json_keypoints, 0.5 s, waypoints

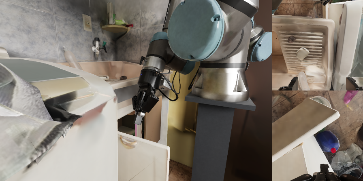R 203 357 482, 1 53 -85, -86 44 27, 0. L 374 270 964, 45 0 -89, -1 100 0, 88. Camera -3 688 660, 53 -82 -20, -84 -54 0
{"right": {"points": [201.9, 293.6, 583.6, 211.4, 352.6, 479.1, 194.2, 361.4, 484.5]}, "left": {"points": [319.8, 269.2, 1070.8, 373.4, 323.6, 963.7, 374.7, 216.0, 963.8]}}

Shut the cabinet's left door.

{"right": {"points": [197.5, 306.6, 529.7, 195.6, 364.7, 424.2, 178.1, 372.6, 430.8]}}
